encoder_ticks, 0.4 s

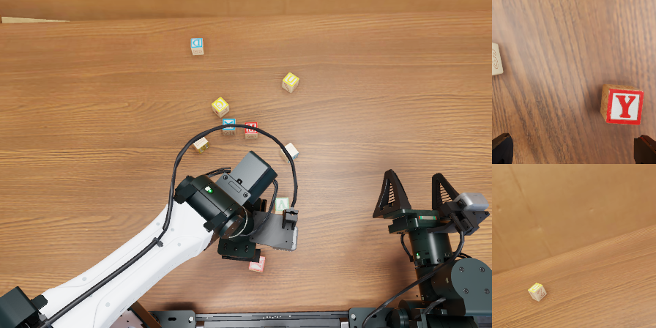R joints -1 2 2 -1 -3 20, 244 -244 196, 100 3 -1, 3 -94 -33, 97. L joints -43 84 55 -52 15 54, 167 30 96, -6 -31 -95, -99 15 2, 65. Camera 68 36 788, 33 1 -94, -1 -100 -2
2039,2073,2067,2042,2011,2277,97,1560,2999,2671,1461,2224,2668,65

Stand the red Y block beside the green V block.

2039,2073,2067,2042,2011,2277,97,1554,2899,2579,1460,2232,2704,66
